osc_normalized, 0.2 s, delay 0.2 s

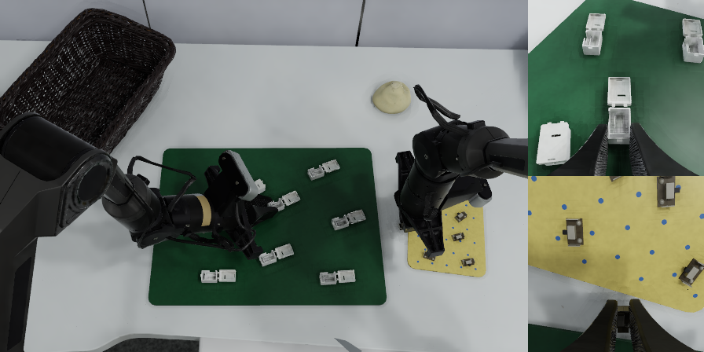R 283 -219 31, 2 -1 -100, -98 -19 -2, 10. L 314 4 18, 37 -73 -58, -89 -45 -1, 15. Camera -120 -2 866, 50 1 -86, 1 -100 -1

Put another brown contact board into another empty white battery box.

[0.041, 0.172, 0.029, -0.002, 0.008, 0.061, 0.92, 0.002, -0.002, 0.003, 0.000, -0.006, 0.001, 0.76]
